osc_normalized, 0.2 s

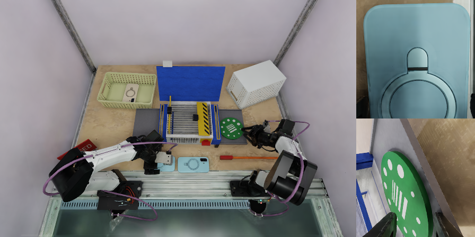R 254 -293 75, 57 58 -58, -41 -41 -82, 31. L 118 131 14, -1 -30 -95, -100 4 0, 86. Camera -166 25 949, 50 1 -87, 0 -100 -1

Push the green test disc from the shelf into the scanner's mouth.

[0.127, -0.002, 0.003, 0.007, 0.004, -0.017, 0.28, 0.003, 0.001, 0.000, 0.000, 0.000, 0.000, -0.94]
